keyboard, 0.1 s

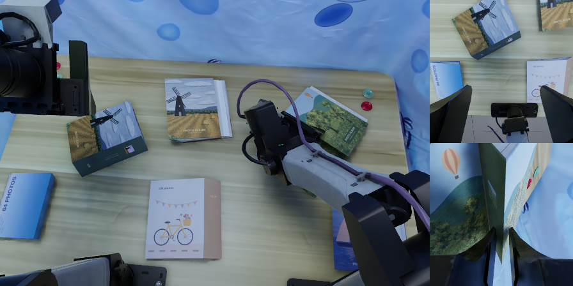R 215 666 282, 53 59 60, 35 -80 48, 16. L -258 417 235, 3 88 47, 100 1 -8, 87. Camera 719, -4 93 37, 100 4 0

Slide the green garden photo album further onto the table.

R> s1 x16
